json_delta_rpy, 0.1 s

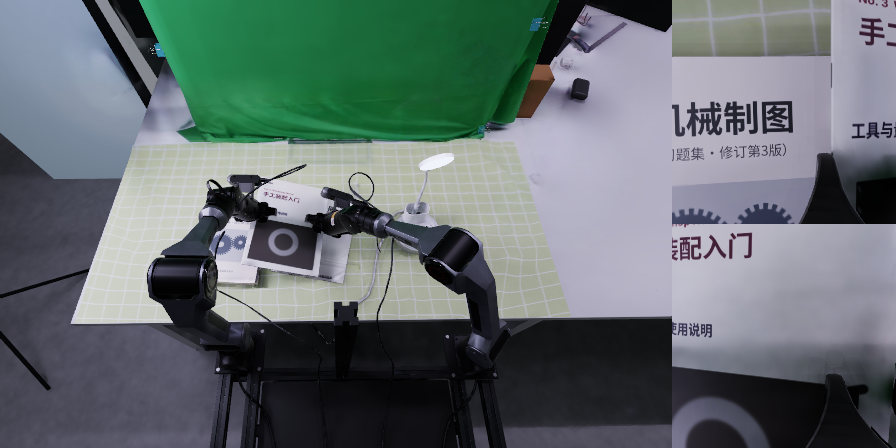R 327 99 61, 30 43 -85, -2 -89 -46, 31. L 345 275 99, 36 -11 -92, -7 -99 9, 39. Camera -166 41 983, 48 1 -88, 2 -100 0

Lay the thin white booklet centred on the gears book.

{"right": {"position": {"x": -2.3, "y": 5.8, "z": 0.0}, "rotation": {"roll": 0.1, "pitch": 0.4, "yaw": 0.2}, "grip": 0.30}, "left": {"position": {"x": -1.7, "y": 8.2, "z": 2.3}, "rotation": {"roll": 0.2, "pitch": 0.2, "yaw": 0.0}}}
